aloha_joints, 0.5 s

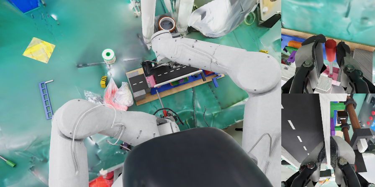R joints 23 -73 -43 -74 -8 -38 62, 502 -199 162, 9 -24 -97, 99 7 7, 7. L joints -10 -98 31 -106 64 -35 -47, 252 -116 116, 29 -24 -93, -6 96 -27, 16. Camera 193 25 1044, 21 -5 -98, -25 -97 0
[-0.181, -1.717, 0.534, -1.846, 1.116, -0.616, -0.818, 0.13, 0.395, -1.267, -0.743, -1.287, -0.146, -0.655, 1.084, 0.06]

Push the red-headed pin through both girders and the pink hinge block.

[-0.181, -1.717, 0.534, -1.846, 1.116, -0.616, -0.818, 0.07, 0.340, -1.320, -0.747, -1.151, -0.105, -0.760, 1.091, 0.00]
